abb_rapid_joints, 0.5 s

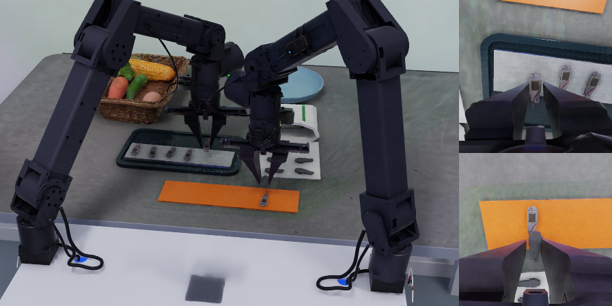R joints 45 109 69 -53 3 48, 229 -75 45, -2 -1 -100, 5 100 -1, 15. L joints -35 126 102 -65 0 -40, 349 58 47, -2 1 -100, -9 100 1, 13. Camera -820 -138 761, 84 11 -53, 12 -99 0
T_ROB_R: MoveAbsJ [44.5,109.2,69.1,-52.8,3.0,48.3], vmax, fine, tool0;
T_ROB_R: g_MoveTo 15.2;
T_ROB_L: MoveAbsJ [-35.1,125.9,102.2,-65.2,-0.4,-39.8], vmax, fine, tool0;
T_ROB_L: g_MoveTo 13.4;

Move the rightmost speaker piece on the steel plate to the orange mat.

T_ROB_R: MoveAbsJ [47.7,105.9,61.8,-47.0,3.1,51.4], vmax, fine, tool0;
T_ROB_R: g_MoveTo 8.1;
T_ROB_L: g_MoveTo 8.1;
